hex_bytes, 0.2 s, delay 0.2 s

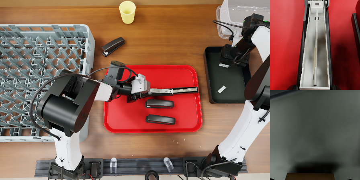R 411 754 370, -1 100 0, 96 1 -28, 55. L 57 770 237, 89 46 0, 1 -1 -100, 29. Camera 785, 0 95 31, 100 0 0

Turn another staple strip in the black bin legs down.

80F8007F17FF80880268A800800800800800800FFF
